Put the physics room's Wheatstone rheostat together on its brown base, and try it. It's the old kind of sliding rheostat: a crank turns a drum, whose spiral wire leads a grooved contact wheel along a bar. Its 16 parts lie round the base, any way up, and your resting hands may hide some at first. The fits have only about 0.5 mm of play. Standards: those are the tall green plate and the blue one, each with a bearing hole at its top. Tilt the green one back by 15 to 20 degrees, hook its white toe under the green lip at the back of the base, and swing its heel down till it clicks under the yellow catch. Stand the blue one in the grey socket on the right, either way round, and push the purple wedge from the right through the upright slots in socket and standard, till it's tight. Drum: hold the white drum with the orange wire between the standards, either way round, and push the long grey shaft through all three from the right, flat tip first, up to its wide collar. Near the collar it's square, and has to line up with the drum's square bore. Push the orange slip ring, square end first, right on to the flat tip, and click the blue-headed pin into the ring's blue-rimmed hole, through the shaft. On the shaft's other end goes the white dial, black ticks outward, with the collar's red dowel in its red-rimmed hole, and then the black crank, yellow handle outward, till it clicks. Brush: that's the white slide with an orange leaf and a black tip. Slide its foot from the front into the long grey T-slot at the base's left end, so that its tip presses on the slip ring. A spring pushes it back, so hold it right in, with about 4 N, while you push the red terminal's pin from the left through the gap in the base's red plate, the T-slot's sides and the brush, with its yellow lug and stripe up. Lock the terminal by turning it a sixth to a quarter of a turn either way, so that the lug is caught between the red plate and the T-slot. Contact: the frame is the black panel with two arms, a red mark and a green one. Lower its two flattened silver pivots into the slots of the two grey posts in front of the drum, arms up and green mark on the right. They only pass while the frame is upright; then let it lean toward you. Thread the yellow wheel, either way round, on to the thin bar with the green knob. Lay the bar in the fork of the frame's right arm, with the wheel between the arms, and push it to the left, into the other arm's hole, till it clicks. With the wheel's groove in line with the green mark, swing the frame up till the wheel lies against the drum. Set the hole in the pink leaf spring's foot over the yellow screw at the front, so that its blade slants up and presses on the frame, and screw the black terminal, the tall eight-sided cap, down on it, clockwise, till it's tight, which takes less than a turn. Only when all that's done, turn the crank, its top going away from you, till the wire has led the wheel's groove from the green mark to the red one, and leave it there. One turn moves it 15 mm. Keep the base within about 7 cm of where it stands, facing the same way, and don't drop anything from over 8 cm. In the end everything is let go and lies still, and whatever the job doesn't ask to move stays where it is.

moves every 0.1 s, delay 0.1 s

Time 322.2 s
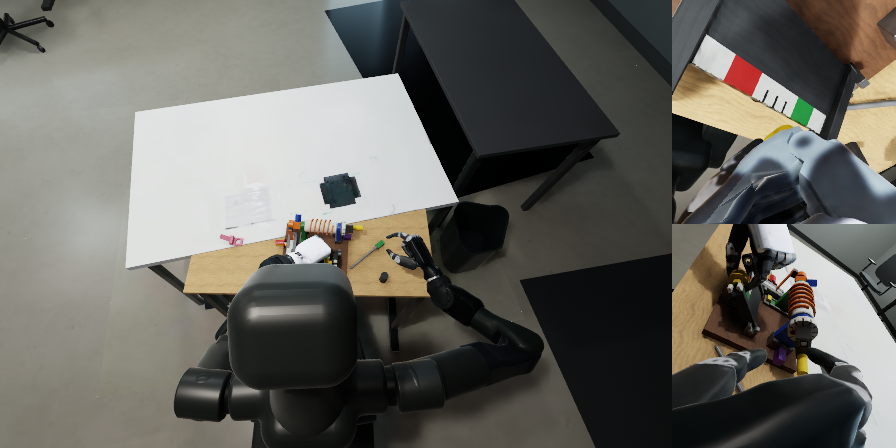C562 R546739362408531523501442581032e618718281 L498760353545586476573479565029e430761298

L498500501
L498501500
L498501500
L498501500
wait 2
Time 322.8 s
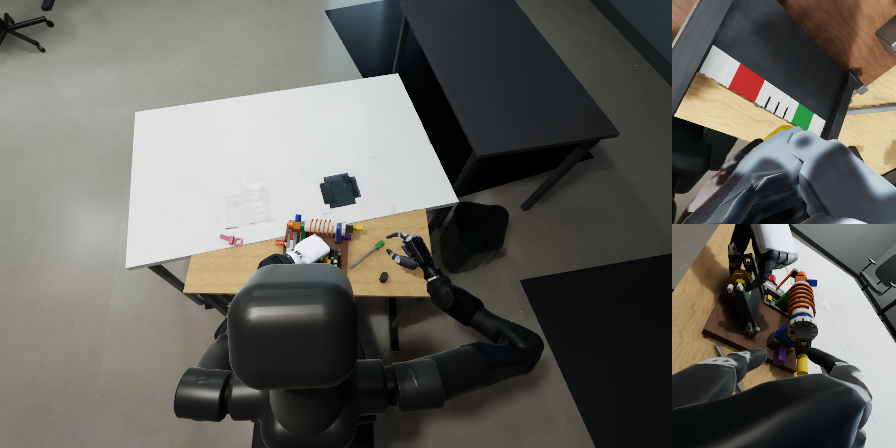C562 R546739362408531523501442581032e618718282 L498760354545586476573480565029e430761298

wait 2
R494507507499493492496
R487513514498487484500
R489512523498486480500
R490509526498486480500
R495511529497487478500
